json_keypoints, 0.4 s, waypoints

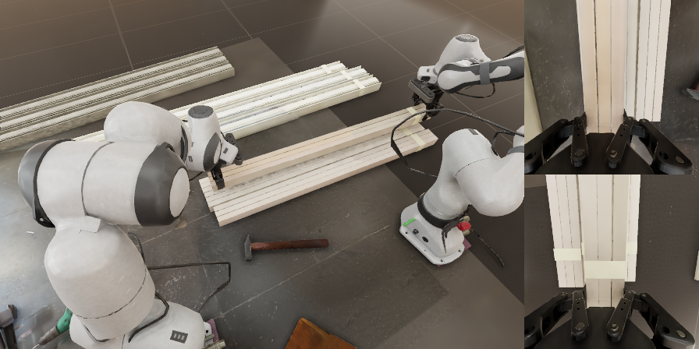R 400 -759 86, 0 1 -100, 100 -4 0, 64. L 437 170 87, 0 -1 -100, -100 4 0, 64. Camera -158 260 979, 51 -23 -83, -42 -91 0
{"right": {"points": [399.2, -760.0, 205.8, 357.8, -757.5, 85.6, 441.7, -760.8, 85.9]}, "left": {"points": [437.2, 170.4, 206.5, 395.5, 171.5, 86.4, 479.5, 167.9, 86.6]}}

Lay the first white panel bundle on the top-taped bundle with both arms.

{"right": {"points": [434.6, -769.5, 209.4, 414.1, -763.4, 89.3, 458.3, -765.1, 89.8]}, "left": {"points": [474.5, 162.9, 208.5, 453.1, 163.3, 88.5, 496.5, 161.3, 88.6]}}
